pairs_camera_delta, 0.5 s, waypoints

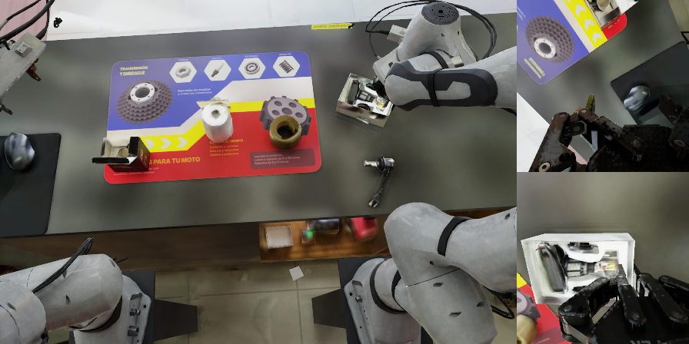R 356 -184 1103, 3 35 93, 92 37 -16, 14. L -505 -164 880, 1 32 95, -49 83 -28, 88. Camera 1054, -1 -33 -94

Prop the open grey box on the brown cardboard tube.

R: position x=-147 y=+4 z=-35 rotation rx=-8.4 ry=+16.3 rz=+27.0 grip=-14 | L: position x=+0 y=+0 z=+0 rotation rx=+0.0 ry=+0.0 rz=+0.1
